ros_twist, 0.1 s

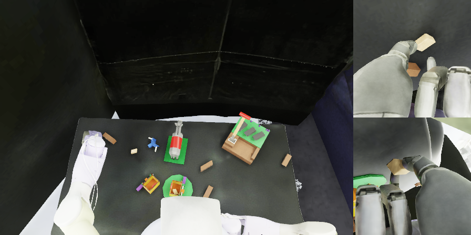R 202 -41 36, -14 49 -86, -94 -34 -4, 15, tips -37 -92 190, -36 -114 192, -18 -81 94, 4 -77 91, 19 -89 78. L 593 446 40, -2 27 -96, 91 40 9, 32, tips -44 81 195, -41 121 194, -19 77 97, 5 76 97, 19 85 80. Camera 75 38 1285, 47 -2 -88, -2 -100 1

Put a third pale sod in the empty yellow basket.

right_twist: {linear: {x: 0.000, y: 0.000, z: 0.000}, angular: {x: 0.00, y: 0.00, z: 0.00}}
right_gripper: {position: 0.000}
right_thumb: {thumb_x: 0.000, thumb_y: 0.000, thumb_z: 0.000}
right_index: {index_x: 0.000, index_y: 0.000, index_z: 0.000}
right_middle: {middle_x: 0.000, middle_y: 0.000, middle_z: 0.000}
right_ring: {ring_x: 0.000, ring_y: 0.000, ring_z: 0.000}
right_little: {little_x: 0.000, little_y: 0.000, little_z: 0.000}
left_twist: {linear: {x: 0.002, y: 0.005, z: -0.018}, angular: {x: 0.00, y: 0.00, z: 0.00}}
left_gripper: {position: 0.034}
left_thumb: {thumb_x: 0.000, thumb_y: 0.000, thumb_z: 0.000}
left_index: {index_x: 0.000, index_y: 0.000, index_z: 0.000}
left_middle: {middle_x: 0.000, middle_y: 0.000, middle_z: 0.000}
left_ring: {ring_x: 0.000, ring_y: 0.000, ring_z: 0.000}
left_little: {little_x: 0.000, little_y: 0.000, little_z: 0.000}
